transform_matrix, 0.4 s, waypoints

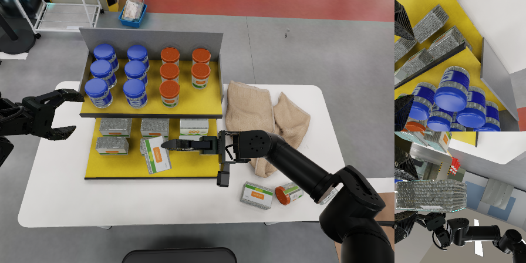R 429 57 202, -2 100 9, -31 -9 95, 45. L 514 293 238, 49 -43 -76, 66 -39 64, 83. Camera 149 -2 866, 44 -6 -89, -2 -100 6
right matrix: -0.951 -0.309 -0.022 0.429 0.008 -0.093 0.996 0.057 -0.309 0.947 0.091 0.202; gripper: 0.045
left matrix: 0.570 0.663 0.486 0.514 0.816 -0.389 -0.426 0.293 -0.093 0.640 -0.763 0.238; gripper: 0.083

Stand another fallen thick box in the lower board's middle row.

right matrix: -0.806 -0.559 -0.196 0.426 -0.295 0.092 0.951 0.075 -0.513 0.824 -0.239 0.183; gripper: 0.000
left matrix: 0.570 0.663 0.486 0.514 0.816 -0.389 -0.427 0.293 -0.094 0.640 -0.763 0.237
